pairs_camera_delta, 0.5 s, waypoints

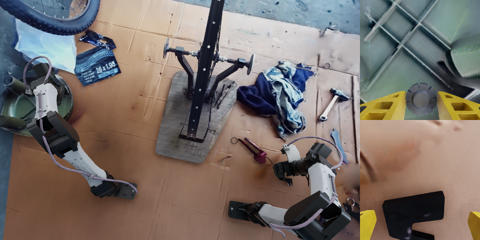R 489 220 968, 1 25 97, 98 -20 4, 86. L -598 -105 1014, -47 17 87, 10 -97 24, 28. Camera 1021, 0 -25 -97

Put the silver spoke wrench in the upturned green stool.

R: position x=-8 y=+11 z=+18 rotation rx=-0.7 ry=-1.0 rz=+0.0 grip=+1 | L: position x=+8 y=+15 z=+33 rotation rx=-1.3 ry=+2.2 rz=+0.9 grip=-28
